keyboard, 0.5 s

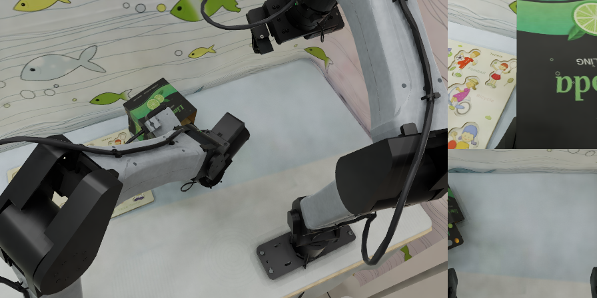R 102 397 477, -18 88 43, 92 -1 40, 98. L -139 609 392, -63 50 60, 70 2 72, 2. Camera 709, 0 85 53, 100 0 0

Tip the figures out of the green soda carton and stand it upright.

L> d1 f8 s2 i4 j4 x2
